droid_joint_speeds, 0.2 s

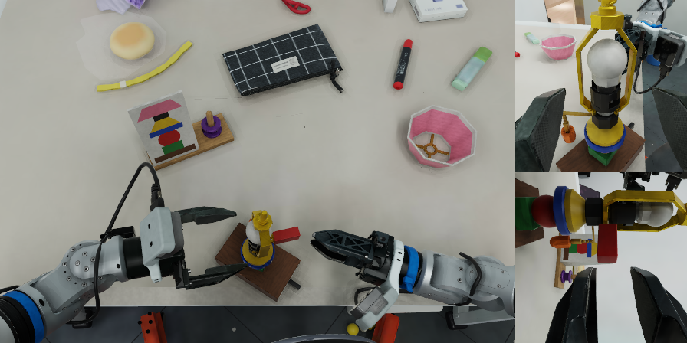R joints -65 -90 98 -30 -30 -12 -40, 220 -75 130, 45 89 -2, 0 2 100, 28. L joints -85 88 -111 -23 -75 -38 -34, 227 41 169, 7 -99 -13, -100 -7 0, 63. Camera 76 32 671, 43 -7 -90, -15 -99 0

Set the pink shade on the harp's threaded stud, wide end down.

[0.01, -0.01, 0.01, -0.02, -0.01, 0.02, -0.01, 0.66, 0.00, 0.00, 0.00, 0.00, -0.02, 0.00, 0.00, 0.23]
